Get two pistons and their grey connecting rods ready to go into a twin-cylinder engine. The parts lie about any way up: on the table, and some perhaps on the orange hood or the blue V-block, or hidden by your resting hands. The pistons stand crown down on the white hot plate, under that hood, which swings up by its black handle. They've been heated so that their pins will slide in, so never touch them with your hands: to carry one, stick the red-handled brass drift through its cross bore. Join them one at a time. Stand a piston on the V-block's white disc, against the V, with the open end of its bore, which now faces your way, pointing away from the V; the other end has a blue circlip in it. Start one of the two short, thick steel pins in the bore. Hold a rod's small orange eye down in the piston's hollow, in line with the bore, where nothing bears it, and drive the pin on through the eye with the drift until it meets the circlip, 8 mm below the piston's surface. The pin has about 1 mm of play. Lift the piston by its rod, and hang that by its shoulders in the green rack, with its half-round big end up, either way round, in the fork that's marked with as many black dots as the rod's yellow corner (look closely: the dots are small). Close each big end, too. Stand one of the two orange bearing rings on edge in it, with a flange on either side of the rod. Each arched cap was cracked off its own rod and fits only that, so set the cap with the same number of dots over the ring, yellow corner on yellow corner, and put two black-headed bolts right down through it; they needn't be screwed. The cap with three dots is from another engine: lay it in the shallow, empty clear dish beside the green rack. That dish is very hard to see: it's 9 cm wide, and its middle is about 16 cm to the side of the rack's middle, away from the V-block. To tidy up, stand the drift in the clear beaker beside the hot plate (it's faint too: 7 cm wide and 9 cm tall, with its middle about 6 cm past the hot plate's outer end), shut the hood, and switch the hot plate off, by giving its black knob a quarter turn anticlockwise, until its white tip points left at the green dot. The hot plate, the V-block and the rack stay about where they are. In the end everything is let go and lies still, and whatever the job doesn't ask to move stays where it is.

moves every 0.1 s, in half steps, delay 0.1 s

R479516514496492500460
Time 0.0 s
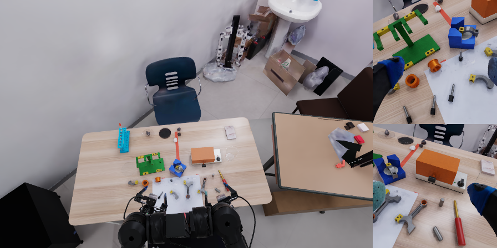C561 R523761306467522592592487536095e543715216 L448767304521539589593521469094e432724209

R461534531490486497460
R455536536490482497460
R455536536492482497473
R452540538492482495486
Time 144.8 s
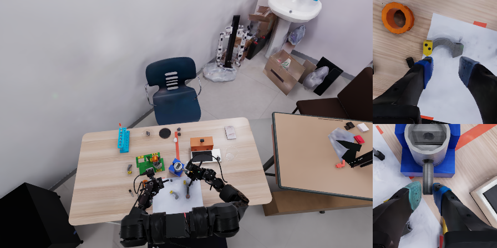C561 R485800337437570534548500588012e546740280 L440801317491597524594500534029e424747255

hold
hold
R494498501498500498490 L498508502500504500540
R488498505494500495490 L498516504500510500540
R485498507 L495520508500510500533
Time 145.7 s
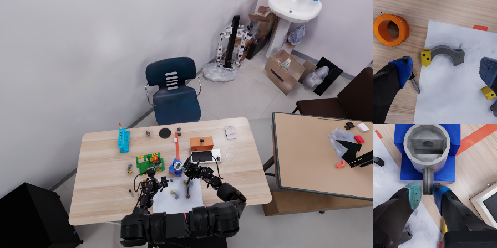C561 R482799339439572533548500588012e544740282 L440806319494597525596500526076e428748254

R498502500 L498516502
L499512506
R498502500 L499512506e520504502
L499512508e522504504
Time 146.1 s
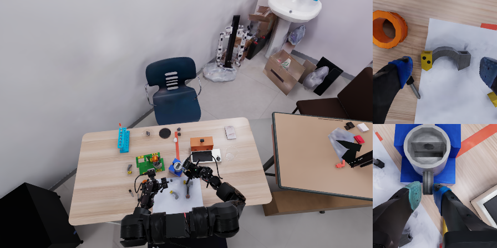C561 R481799339439572533548501588012e543740282 L440810319493597524597500526076e430748254

R498502500 L499514508
L498510504
L498504504
L497498508
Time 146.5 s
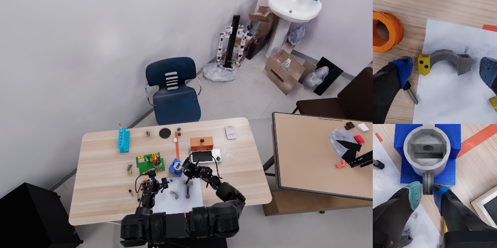C561 R481799339439572533548501588012e543740283 L440812319494597524596500526076e432749255

L499498506
L499498506
L499498506
L499498506
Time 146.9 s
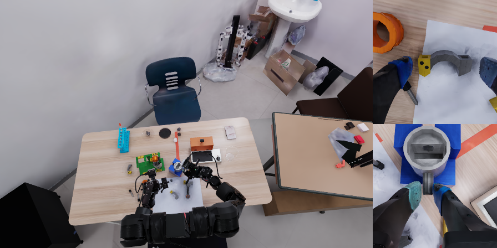C561 R481799339439572533548501588012e543740283 L440812319494597524596500526076e432749255

hold
hold
hold
hold
R500500500500500498516 L500500500500500500460
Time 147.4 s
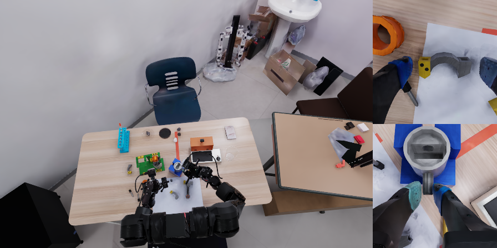C561 R481799339439572533548501588012e543740283 L440812319494597524596500526076e432749255

R500500500500500498516 L500500500500500500460
R500498500500500500512 L500500500500500500460
L500500500500500500460
L500500500500502500460
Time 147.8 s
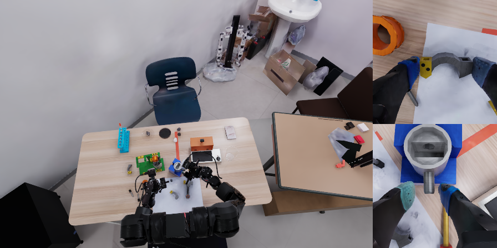C561 R481800339439572532548501588027e543740283 L440812319494597524596500526058e432749255

L500500500500500500460
hold
R510494495 L498470498
R521490490 L498440496
R521492490 L496444500
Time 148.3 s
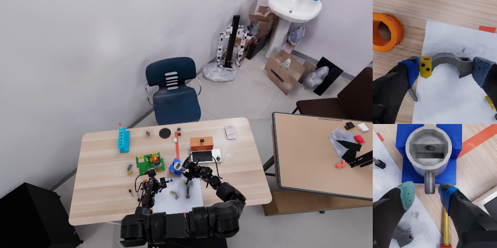C561 R482799338439572532547501588027e544740282 L440808319494597524596499527058e432749254

R523492488500502500500 L499446506512502505490
R525488484500504502500 L499438510520502506490e510502475
R530488483498506500500 L503430514524502504490e516502473
R518494477496514498500 L503432512524500504490
